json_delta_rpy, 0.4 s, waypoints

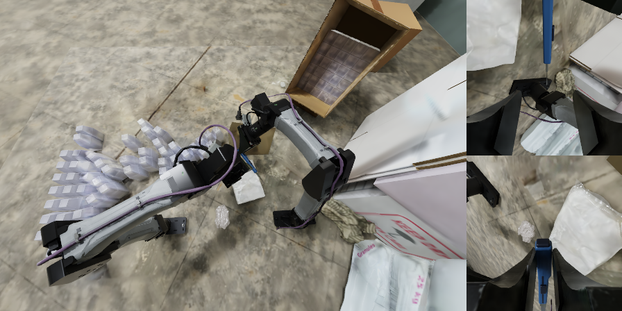R 301 -64 181, -15 65 -75, 40 -65 -65, 18. L 186 -57 241, 38 -53 -76, 40 -64 65, 60. Camera 64 2 742, 36 -4 -93, -6 -100 3

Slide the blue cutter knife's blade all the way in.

{"right": {"position": {"x": 6.3, "y": 4.3, "z": 9.2}, "rotation": {"roll": 4.1, "pitch": 1.0, "yaw": 2.8}, "grip": 0.00}, "left": {"position": {"x": 11.5, "y": -16.0, "z": -7.8}, "rotation": {"roll": -3.4, "pitch": -0.4, "yaw": 2.2}, "grip": 0.68}}
